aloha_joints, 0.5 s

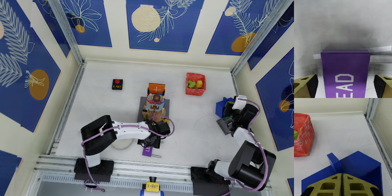R joints -25 77 32 18 -18 -9, 376 -426 142, 90 -9 -43, -10 -100 1, 0. L joints -64 104 62 -45 -3 -57, 146 25 16, 6 -1 -100, -12 -99 0, 66. Camera -119 40 946, 52 2 -85, 7 -100 2
[-1.119, 1.810, 1.077, -0.793, -0.054, -0.993, 0.71, -0.436, 1.344, 0.564, 0.320, -0.315, -0.155, 0.00]

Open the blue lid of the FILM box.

[-1.118, 1.810, 1.077, -0.793, -0.053, -0.993, 0.72, -0.390, 1.405, 0.574, 0.397, -0.240, -0.110, 0.00]
